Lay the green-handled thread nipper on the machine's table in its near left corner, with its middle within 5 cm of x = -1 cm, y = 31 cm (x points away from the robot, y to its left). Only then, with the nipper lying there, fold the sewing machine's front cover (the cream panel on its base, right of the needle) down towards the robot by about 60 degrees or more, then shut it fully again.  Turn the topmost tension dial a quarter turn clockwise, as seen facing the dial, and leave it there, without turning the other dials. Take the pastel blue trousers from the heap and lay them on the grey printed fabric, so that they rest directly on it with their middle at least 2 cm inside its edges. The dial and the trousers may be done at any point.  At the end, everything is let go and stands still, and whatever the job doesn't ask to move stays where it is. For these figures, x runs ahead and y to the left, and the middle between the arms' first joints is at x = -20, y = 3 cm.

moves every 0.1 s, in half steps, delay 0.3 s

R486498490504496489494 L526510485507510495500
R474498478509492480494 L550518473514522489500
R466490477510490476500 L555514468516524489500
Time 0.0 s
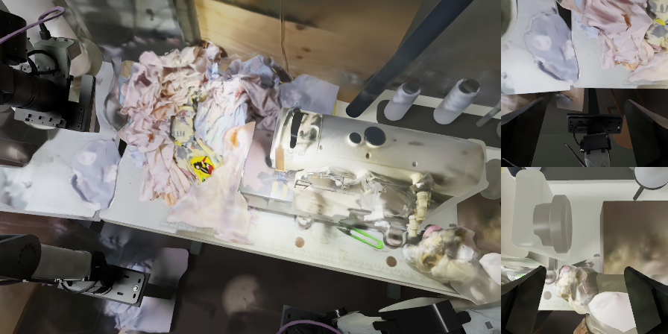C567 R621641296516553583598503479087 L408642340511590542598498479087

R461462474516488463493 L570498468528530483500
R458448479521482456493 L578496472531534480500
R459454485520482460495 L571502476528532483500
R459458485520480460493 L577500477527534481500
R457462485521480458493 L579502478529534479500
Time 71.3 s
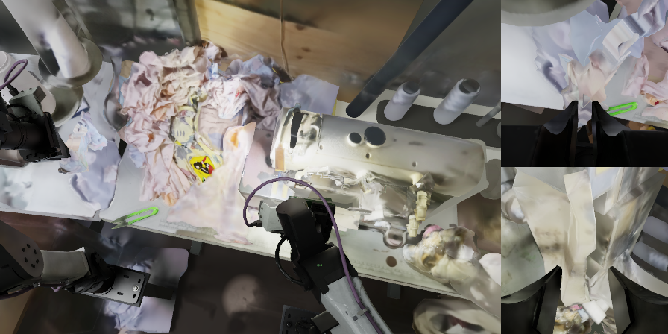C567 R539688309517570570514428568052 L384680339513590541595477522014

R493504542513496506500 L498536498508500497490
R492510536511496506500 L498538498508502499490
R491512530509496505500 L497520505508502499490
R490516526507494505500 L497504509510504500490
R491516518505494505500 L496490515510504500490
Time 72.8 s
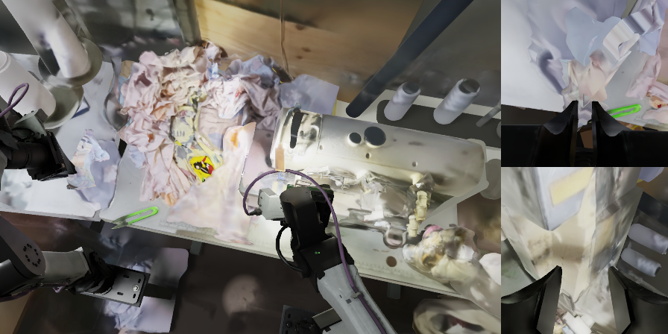C567 R537685314514564575511424563052 L383691334517590540592471526014

R509484446495510497528
R509480458498510498528
R508480464500508500517
R507482470500508500500
R505486473500508502500
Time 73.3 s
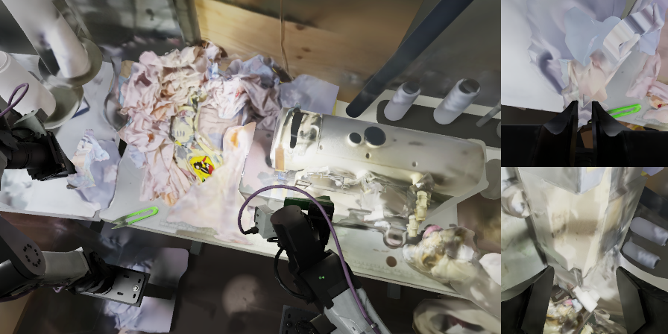C567 R535682304515566573510425566086 L383691334517590540592471526014

R506486475500506502500
R506486475502506502500
R506484477502506502500
R507488481502506500500
R509492484502508500500
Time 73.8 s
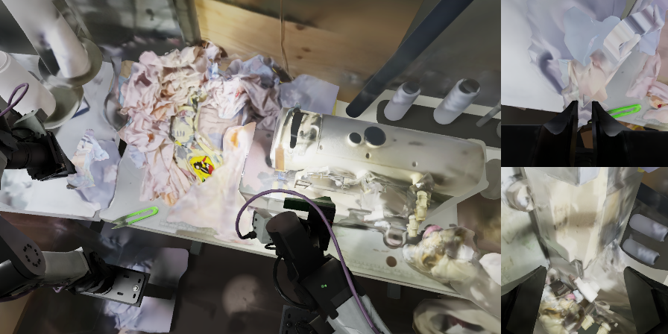C567 R534679301514566573511425565086 L383690334517590540592471526014

R510496486500506498500
R510496488500506498500
R510496488
R510496488
R509498490
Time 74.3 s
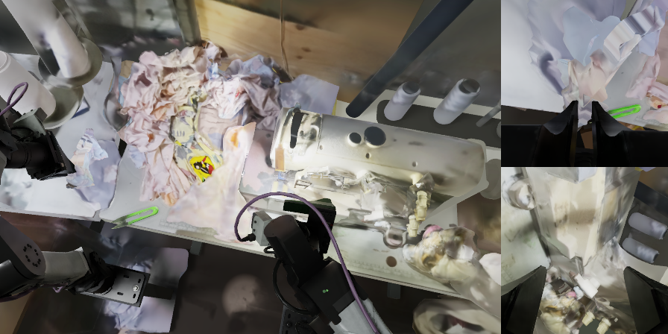C567 R534678300514566574512425565086 L383690334516590541592471526014

R505498493
R504498497
hold
hold
hold
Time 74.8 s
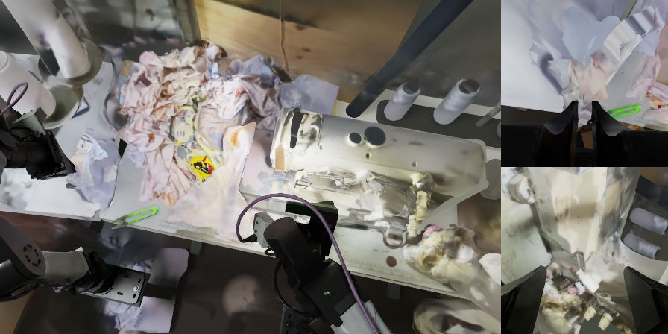C567 R535678299517566573513425565086 L383690334516590541592471526014

hold
L500510500
L500520500
L500528500
L500538500
L502540498498500500514
L502538498
L502534498498500498515
L501534496496500499505
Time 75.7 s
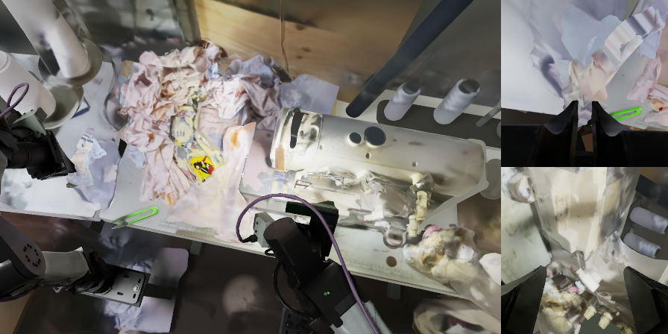C567 R535677299517566573513425565086 L383692335516589542592472526016

L505536493496500499518
L505536493493500497516
L505534493493500497539
L505532493493500497530
L505530493493500497518
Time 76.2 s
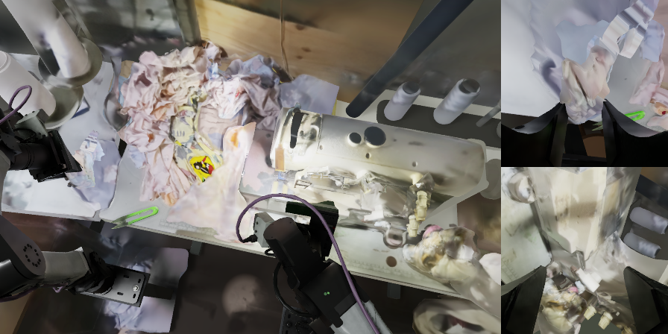C567 R535677299517566573513425565086 L383693335515589543593472525045

L505530491493500497500
L505530491493500497500
L505530491493500497500
L505526491493500497500
L503516495
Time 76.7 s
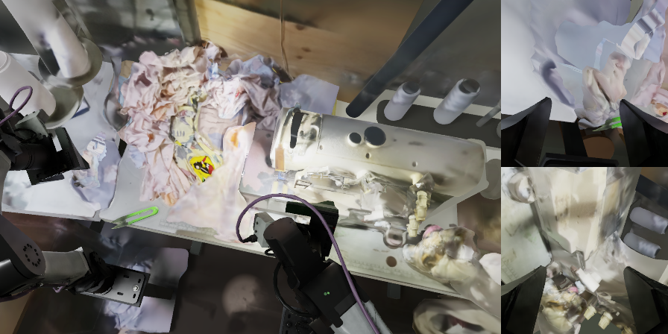C567 R535677299517566573513425565086 L383694335515589542593472525075

L500506500
L500486488498500500500
L502470473495500497500
L499454468
L498436464
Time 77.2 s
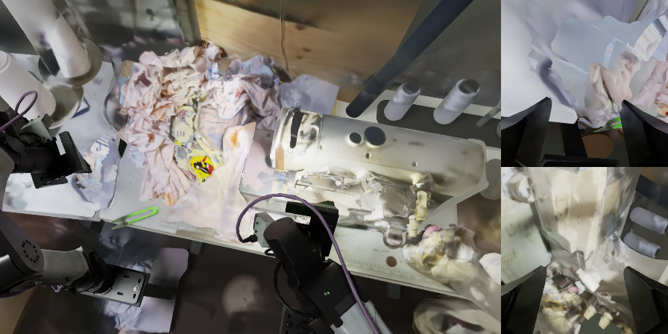C567 R535677299517566573513425565086 L383697334517590541592471526075

L500422467
L504416467
L514408461500504498506
L521402458499504496506
L522394462502504498510
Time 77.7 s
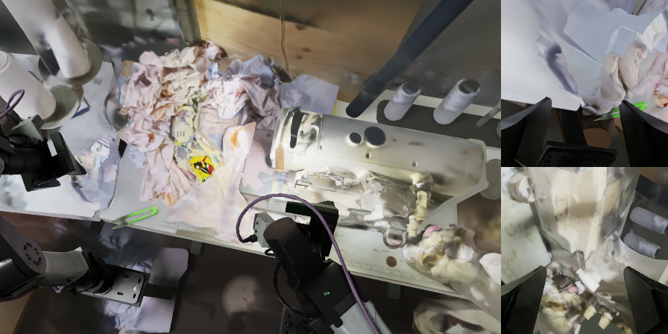C567 R535677299517566573513425565086 L381690330516591539592472528075

L521392466504504499507
L520420472
L520450476
L520474476
L517478481
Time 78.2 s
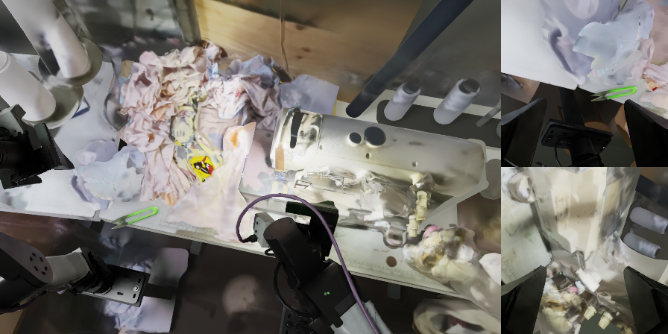C567 R535677299517566573513425565086 L381674328514590541593474527086

L512478488
L507482495
L504490499
hold
hold
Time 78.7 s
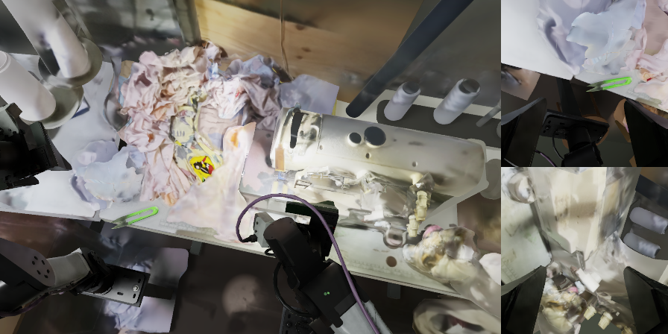C567 R535677299517566573513425565086 L383671325516590540592472526086

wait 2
L500504502503516504500
L503508504503532506500
L505510503503546508500
L505514503501554508500
L505518503499556508500
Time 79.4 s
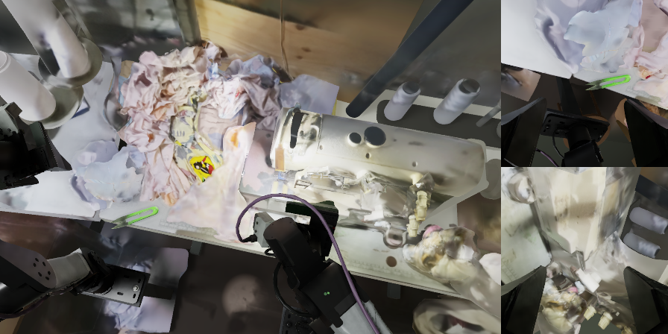C567 R535677299517566573513425565086 L383671324517590541594472521086

L509522503499560508500
L511520502499560508500
L510520500499560508500
L508520501499560506500
L508520501499562506500
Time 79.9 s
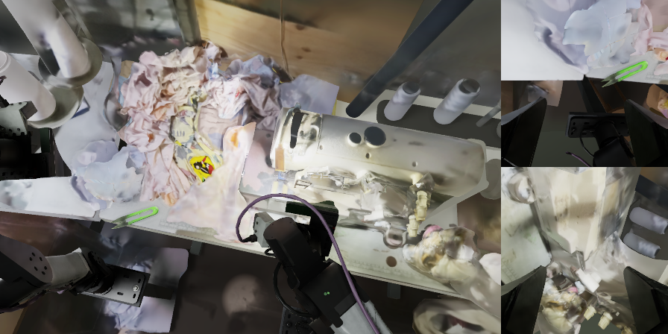C567 R535677299517566573513425565086 L383672325523590536597479490086

L508520501499562506500
L510520500499562506500
L512522500497562507500
L510522500497560507500
L510524500497560509500
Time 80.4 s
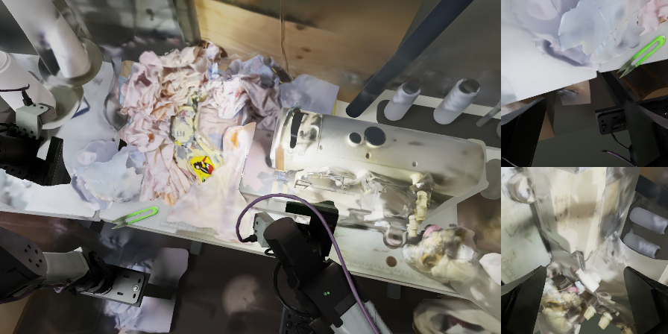C567 R535677299516566573513425565086 L383674326530591529587486453086

L506524499495560509500
L506526501496560511500
L502530502494560511500
L503534506494560513500
L501538508494560513500
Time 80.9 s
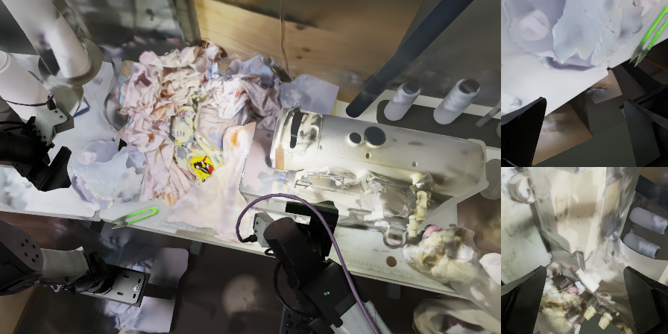C567 R535677299516566573513425565086 L385676328533592522568492428086

L500542512494560513500
L499546516494560515500
L499550518494560515500
L498550523495560517500
L494542515496542513500
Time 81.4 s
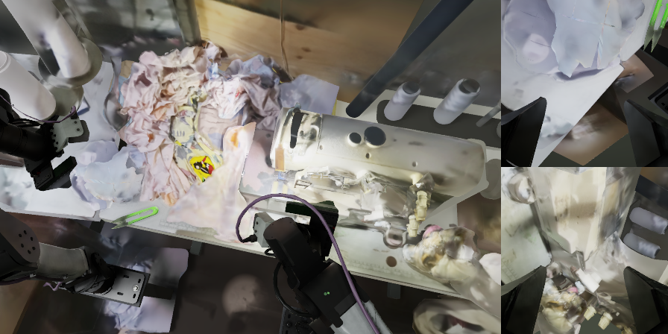C567 R535677299516566573513425565086 L386681331533594511539497408086

L494542515496540513495
L494540513496536511495
L498542513494538511500
L497538507491528510500
L497536505491526510500
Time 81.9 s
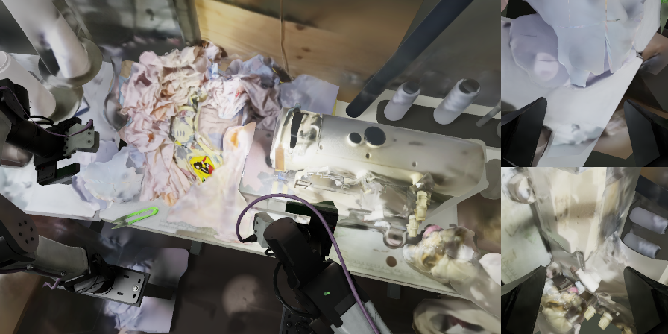C567 R535677299516566573513425565086 L386685335530595505513501401083

L498536502491524508500
L499538504491526508500
L501538504493528507500
L500534502493526507500
L500530498491520508500
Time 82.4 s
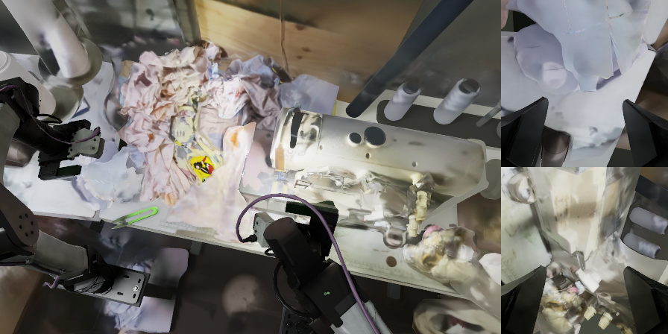C567 R535677299516566573513425565086 L387688338528596501498502400083

L499530494489512506500
L499528492489508506500
L498526490491506506500
L498524490491504506500
L498524490491504506500
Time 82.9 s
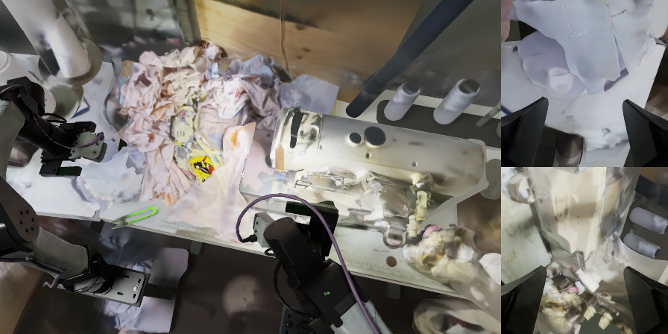C567 R535677299516566573513425565086 L387690339527596499488503401083

L500524488490504504500
L500520490490502502500
L499510492
hold
hold
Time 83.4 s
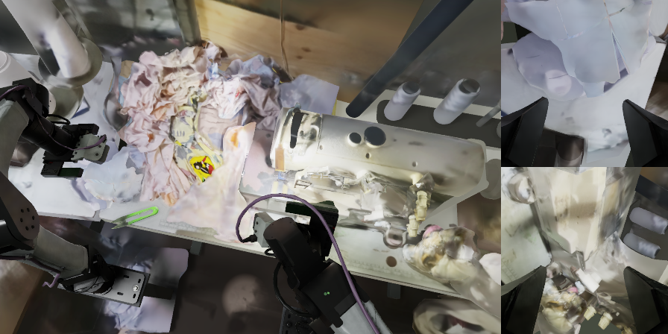C567 R535677299516566573513425565086 L387693338524597495486499401083

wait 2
L498504502502486500500
L497510507504474499500
L495514507504462499500
L493512507504452499500
L495516509506460499500
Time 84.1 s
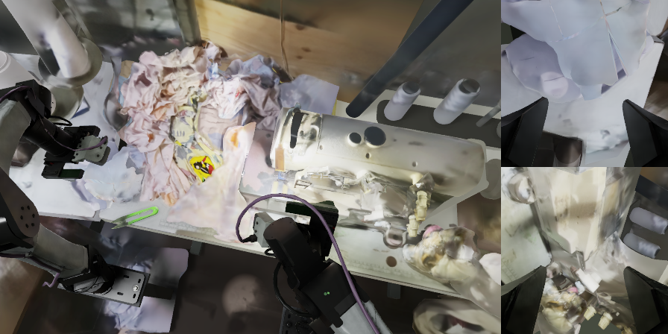C567 R535677299516566573513425565086 L387694338524597495488497401083

L497520509506470499500
L500522510508480499500
L500524512508484499500
L500526514508488499500
L500526514508490497500
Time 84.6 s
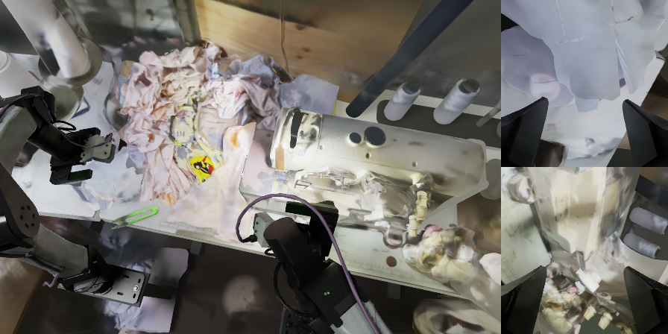C567 R535677299516566573513425565086 L386699337523597497505496400083

L500518512506492497500
L502518512506492497500
L506518509503492495500
L505516507503492495500
L508516509503492495500
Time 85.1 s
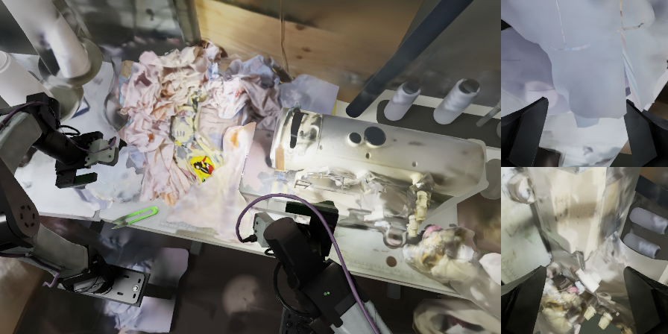C567 R535677299516566573513425565086 L386704338523597499507498400083

L512516510503492495500
L512512508503492495500
L514514508501494496500
L515514506501494496500
L515512506501494496500
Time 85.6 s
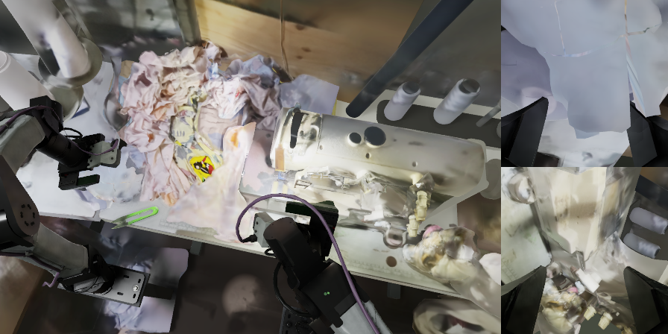C567 R535677299516566573513425565086 L387707337522597500508498400083

L511510504501494496500
L509506505501494496500
L507504505501494496500
L507504505501494494500
L507504505501494494500
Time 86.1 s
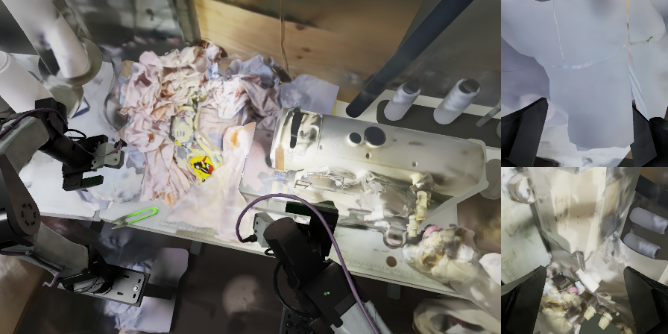C567 R535677299516566573513425565086 L388708337522597500508498400083

L507504505501494496500
L507502505501496496500
L507502503
L504500501
hold
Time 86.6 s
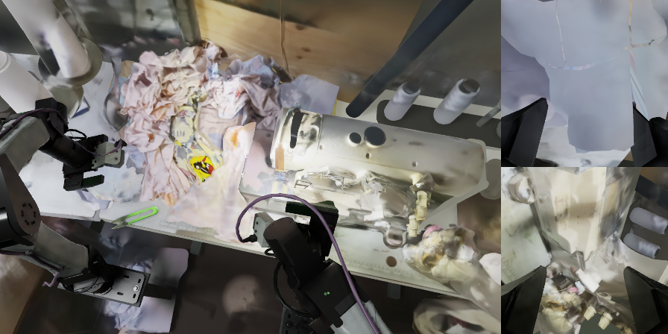C567 R535677299516566573513425565086 L388708338523597501510498401083

hold
hold
hold
hold
hold
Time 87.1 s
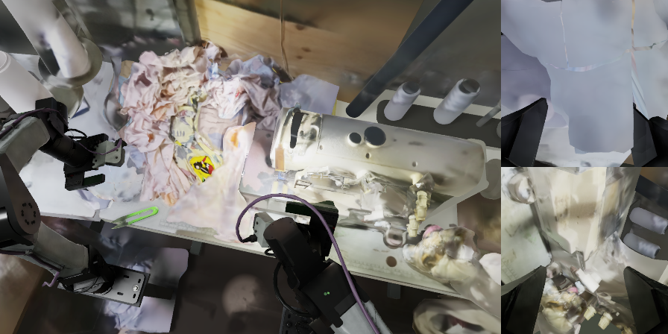C567 R535677299516566573513425565086 L389709338525597501511499401083

L500500498498500500476
L500500498498500500476
L500500498498500500485
hold
hold
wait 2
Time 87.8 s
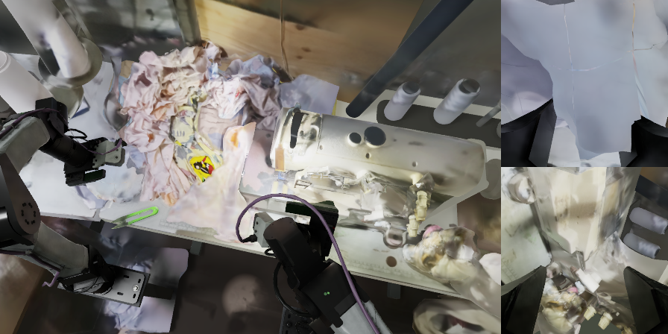C567 R535677299516566573513425565086 L389709338525597501511499401060

hold
hold
L499488492
L498476488496500501500
L496466487
L494454487
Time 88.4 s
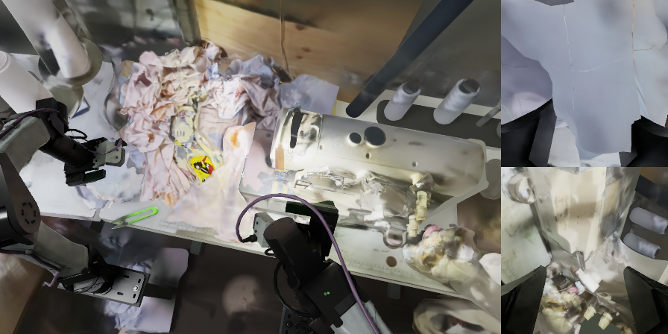C567 R535677299516566573513425565086 L389709338525597501511498401060

L492448491
L489444494
L486440500509500503500
L485436505511502504500
L485446507511502504500
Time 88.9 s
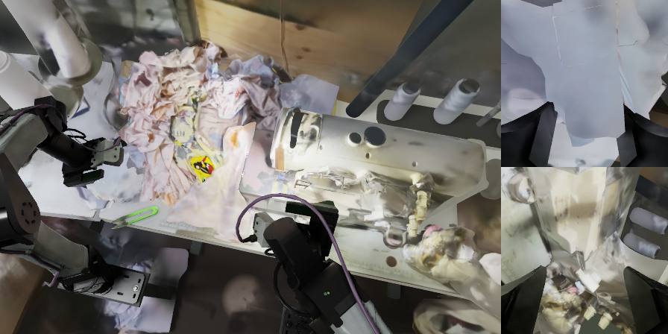C567 R535677299516566573513425565086 L389705336526596496511493401059

L487458504511502504500
L488470502509502505500
L488472502509500505500
L487472504511500504500
L487472506511500504500
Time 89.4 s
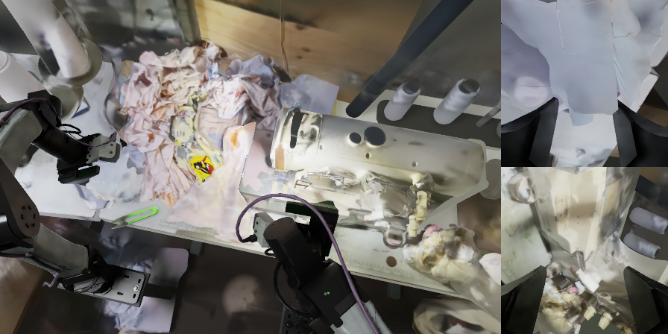C567 R535677299516566573513425565086 L389701336526596496510493401059

L489476506509502505500
L493486505507502503500
L494494503
L496500501
hold
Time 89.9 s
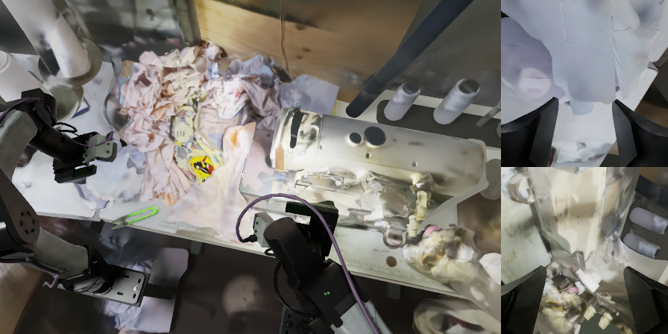C567 R535677299516566573513425565086 L388698336525597500510498401059

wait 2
L501488496498488490500
L502474489496474478500
L504464485497464468500
L511462484496458462500
L519472481495456458500
